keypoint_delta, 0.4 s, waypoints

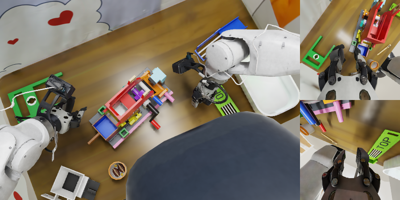R 160 915 194, -19 92 -34, 77 36 53, 34. L -215 829 159, 36 77 53, 88 -9 -47, 28. Camera 1030, 0 98 21, 100 0 0

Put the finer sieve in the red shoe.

R587527482560520509562492501 L429499464486500518469506500
